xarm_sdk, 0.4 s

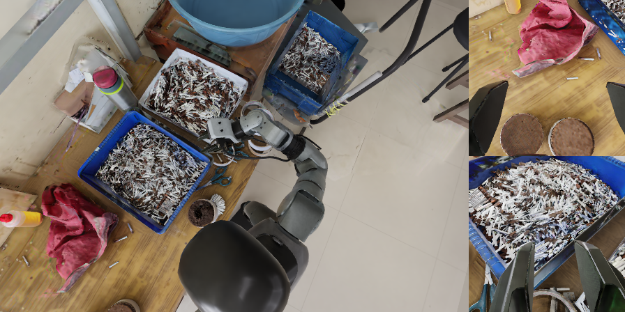R 294 -143 120, 51 74 -44, 83 -56 1, 30. L 215 364 205, 71 -34 -62, -40 -92 4, 82. Camera 92 -36 794, 16 -20 -97, -75 -66 1
right.set_servo_cartesian([293.9, -143.3, 119.6, 178.6, -63.9, 57.3])
right.set_gripper_position(316)
left.set_servo_cartesian([214.5, 364.2, 204.8, 175.9, -51.8, -20.1])
left.set_gripper_position(850)

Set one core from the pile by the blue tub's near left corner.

right.set_servo_cartesian([248.5, -232.4, 110.6, 185.1, -53.7, 32.2])
right.set_gripper_position(314)
left.set_servo_cartesian([214.6, 364.1, 204.9, 176.0, -51.8, -20.2])
